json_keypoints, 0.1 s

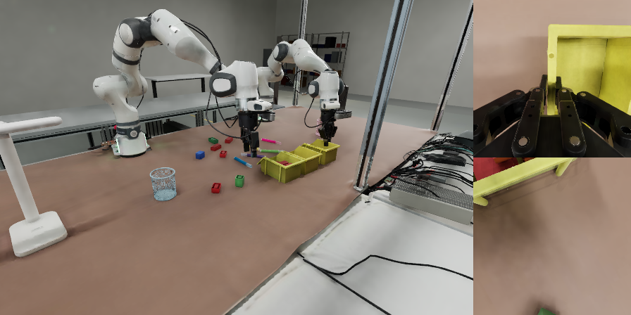R 652 -285 127, 12 -1 -99, 90 -41 12, 84. L 713 208 72, 14 -8 -99, -6 -100 7, 10. Camera 1295 -925 505, -69 61 -40, 66 75 0
{"right": {"points": [637.9, -283.6, 246.6, 605.3, -263.7, 121.4, 699.5, -307.0, 133.6]}, "left": {"points": [695.9, 217.3, 190.7, 712.3, 193.2, 73.4, 714.2, 223.2, 71.3]}}

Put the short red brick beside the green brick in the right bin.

{"right": {"points": [617.7, -359.5, 243.2, 584.4, -328.3, 120.5, 667.6, -391.5, 126.4]}, "left": {"points": [695.8, 217.3, 190.7, 712.5, 198.1, 73.0, 713.8, 218.4, 71.6]}}
